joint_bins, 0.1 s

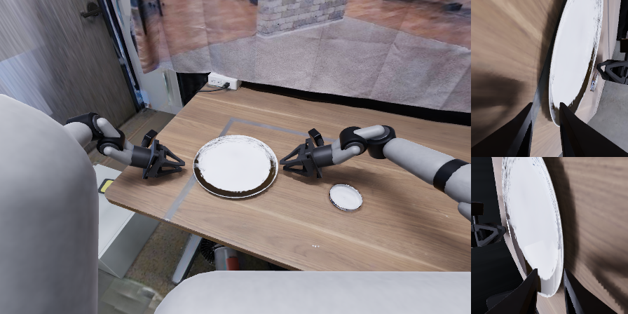R joints -31 38 -38 -76 112 56 -3, 521 -82 42, 19 84 -51, -11 -50 -86, 23. L joints -41 40 -35 -51 74 68 -48, 520 227 36, 18 -84 -51, 11 -50 86, 22. Torso joints 694. Base. Camera 64 60 544, 70 0 -72, 0 -100 0

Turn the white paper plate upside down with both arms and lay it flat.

129 125 129 132 124 129 126 69 129 125 128 128 129 126 128 69 128 128 128 128
